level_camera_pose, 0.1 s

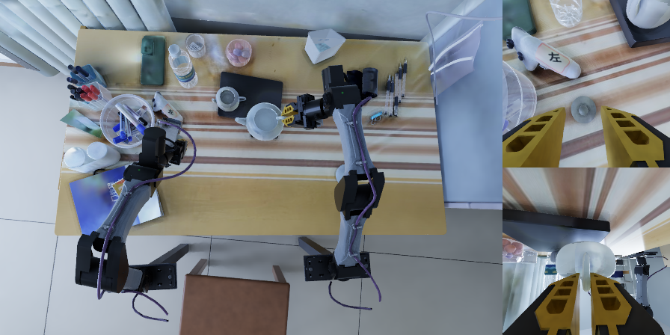R 114 1067 250, -76 65 -7, 8 -1 -100, 9. L -231 1118 191, 17 81 55, 96 0 -29, 41. Camera 1173, 1 100 9, 100 -1 0
R528767312424565493508499400009 L442779298517581555596500471041

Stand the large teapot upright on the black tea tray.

R529770314424565495508502400000 L442786299517580557596500471040
